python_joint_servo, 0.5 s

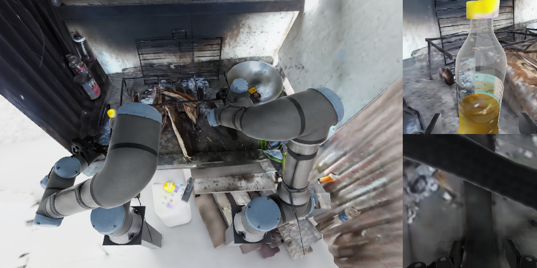R joints -71 -113 -115 -33 92 -14, 579 -210 21, 14 9 -99, 55 -84 0, 57. L joints 0 -66 -152 -103 30 148, 365 374 157, 86 -40 -31, -43 -90 -6, 87. Camera -157 -43 1016, 53 -2 -85, -1 -100 1
right.servo_j([-1.237, -1.970, -2.009, -0.569, 1.611, -0.251])
right.gripper.move(0.057)
left.servo_j([-0.004, -1.156, -2.650, -1.793, 0.528, 2.586])
left.gripper.move(0.087)

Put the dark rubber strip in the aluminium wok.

right.servo_j([-1.233, -1.988, -2.013, -0.545, 1.611, -0.246])
right.gripper.move(0.056)
